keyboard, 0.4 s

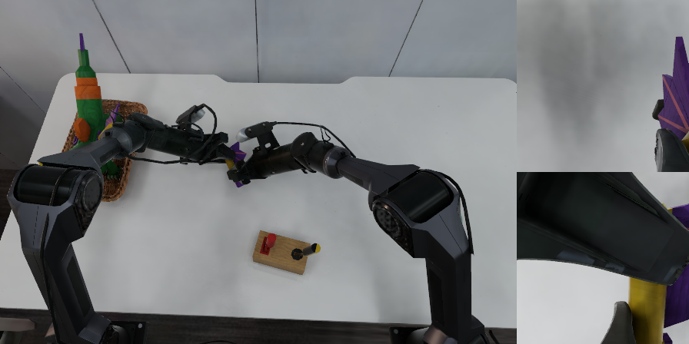R -61 774 389, -67 72 19, 66 46 59, 59. L -95 746 413, 72 69 12, 69 -72 -5, 20. Camera 855, -2 90 44, 100 3 0

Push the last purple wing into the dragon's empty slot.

R> x36 L> w1 x20
